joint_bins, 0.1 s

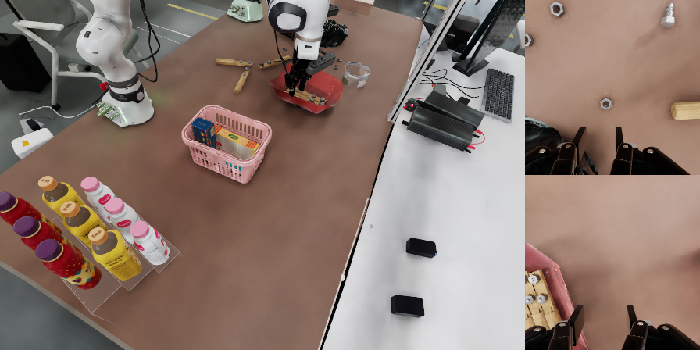R joints 22 25 2 -98 -1 123 47, 598 -248 180, -1 0 -100, -37 -93 1, 50. L joints -9 10 -18 -132 6 140 4, 465 305 113, -2 2 -100, -58 -82 -1, 36. Camera 847 -1137 852, -22 55 -80, 89 45 6

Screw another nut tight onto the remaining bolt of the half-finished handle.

128 128 128 128 128 128 128 142 128 133 128 128 130 133 127 101
